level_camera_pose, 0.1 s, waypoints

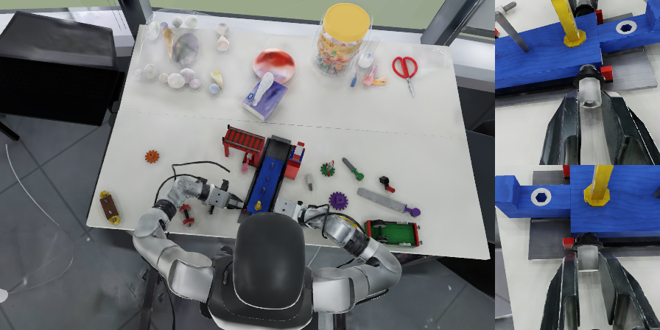R 95 972 245, -66 71 23, 33 0 94, 15. L -11 973 281, 86 48 -15, -32 29 -90, 15. Camera 993, 2 92 39, 100 -2 0
R524743311434571523533500594015 L497743320586548485468529410015

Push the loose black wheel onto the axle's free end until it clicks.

R524743311434571523533500594001 L498743320587547484467529410000
